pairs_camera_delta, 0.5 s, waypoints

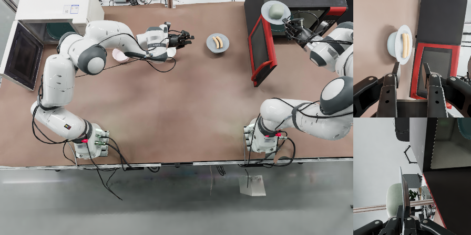R 561 -498 1023, -50 -77 40, 6 43 90, 5. L 91 -485 1228, 88 -21 43, 33 -39 -86, 36. Camera 1202, -1 -29 -96

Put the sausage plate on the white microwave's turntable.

R: position x=+76 y=+12 z=+30 rotation rx=+0.3 ry=+3.2 rz=+5.5 grip=-4 | L: position x=+41 y=+2 z=+51 rotation rx=-1.0 ry=-2.1 rz=+0.0 grip=-1
